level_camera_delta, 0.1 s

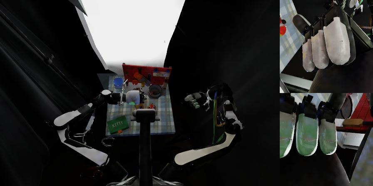R 278 874 405, -96 -19 20, 18 -98 -4, 33, tips 49 107 69, 59 57 80, 27 85 -5, 45 78 -12, 57 81 -32. L -10 906 461, 39 91 15, 90 -34 -27, 38, tips 36 -105 74, 40 -45 81, 18 -76 6, 34 -76 -8, 48 -75 -21. Camera 1076, -1 88 47, 100 1 0

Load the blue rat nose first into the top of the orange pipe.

R500500500500500500505t500499500i500501500 L502510478498512515509t500499500i500501500m500500500
